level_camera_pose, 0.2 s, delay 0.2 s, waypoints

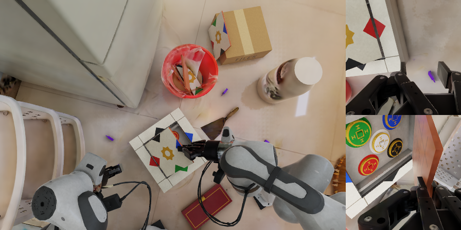R 80 886 -22, -80 60 5, -57 -72 -40, 8. L -172 843 -100, 23 97 9, -90 25 -35, 48. Camera 1100, 5 99 12, 100 -5 0
R520722244420560505443428460008 L457711225523597509410525465048

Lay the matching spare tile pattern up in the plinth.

R520723244420560506443428460003 L457711225524597510410526465048
